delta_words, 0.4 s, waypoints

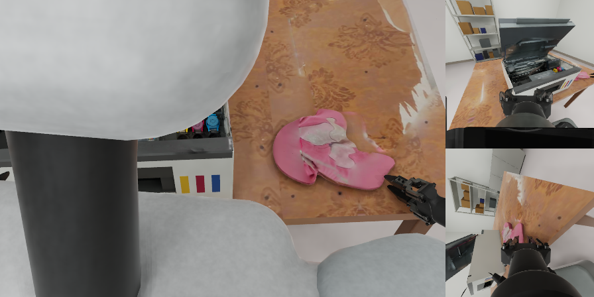R 345 1007 537, -51 49 71, 40 86 -31, 31. L -395 795 455, 31 56 77, 93 -2 -36, 89. Camera 1028, 0 85 52, 100 0 0

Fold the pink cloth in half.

R left 10 away 10 tipaway 0 close 1
